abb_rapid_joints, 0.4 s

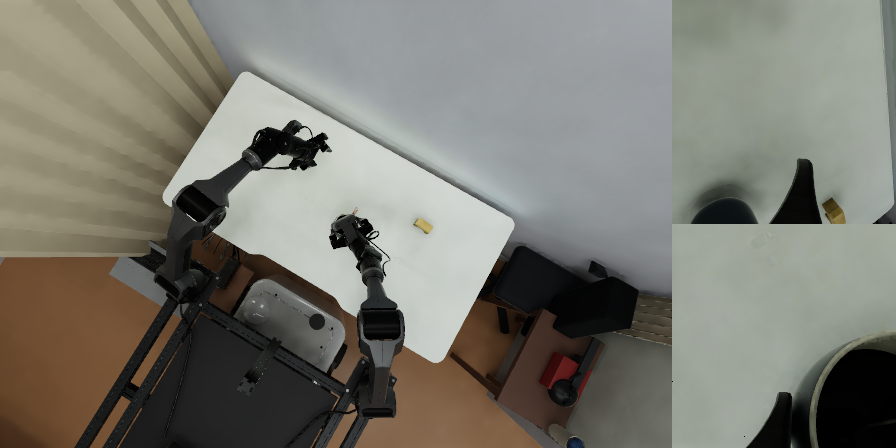R joints 29 137 -69 -63 -18 40, 382 -5 77, 32 51 -80, 83 -55 -1, 88. L joints -6 131 -102 -25 43 -55, 524 170 191, 33 -36 -87, 82 -35 46, 59. Camera 277 -26 1189, 8 5 -100, 50 -87 0
T_ROB_R: MoveAbsJ [29.1,137.3,-68.7,-63.3,-18.2,40.0], vmax, fine, tool0;
T_ROB_R: g_MoveTo 88.4;
T_ROB_L: MoveAbsJ [-5.8,131.4,-101.9,-25.3,43.2,-55.4], vmax, fine, tool0;
T_ROB_L: g_MoveTo 59.4;

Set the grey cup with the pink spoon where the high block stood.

T_ROB_R: MoveAbsJ [35.4,136.9,-74.8,-69.7,-17.1,48.9], vmax, fine, tool0;
T_ROB_R: g_MoveTo 72.2;
T_ROB_L: g_MoveTo 60.2;
